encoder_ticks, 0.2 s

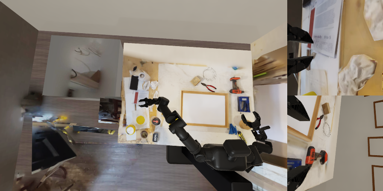R joints 30 -10 -51 -161 -38 57 31, 373 -318 203, 92 29 -26, 30 -95 -1, 108. L joints 54 139 -9 -79 31 26 -39, 387 730 37, -10 66 -74, -99 -15 0, 38. Camera 309 690 1514, 11 1 -99, 6 -100 0
2392,1933,1464,220,1616,2694,2402,108,2660,3625,1947,1144,2396,2348,1608,38

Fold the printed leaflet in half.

2392,1933,1464,220,1616,2694,2402,108,2676,3625,1956,1148,2396,2351,1616,36
